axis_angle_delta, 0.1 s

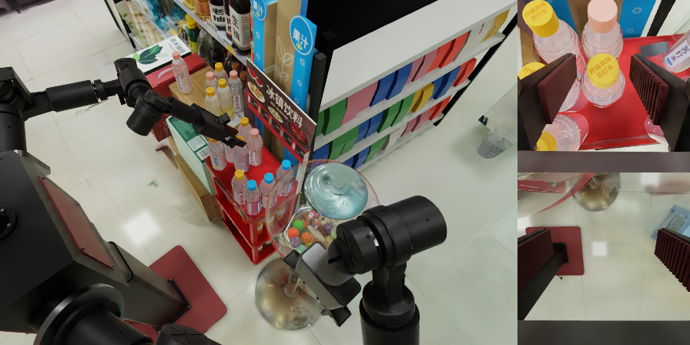R 329 -462 352, 1 2 -100, -2 -100 -2, 86. L 532 56 205, 56 -10 -82, -17 -98 0, 49. Camera 182 -476 1038, 32 39 -86, 76 -65 -1

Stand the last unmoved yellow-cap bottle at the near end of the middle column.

left position: -1.1 -1.3 2.1; rotation: 0.00 -1.00 -0.03 0.3; gripper: 5.0
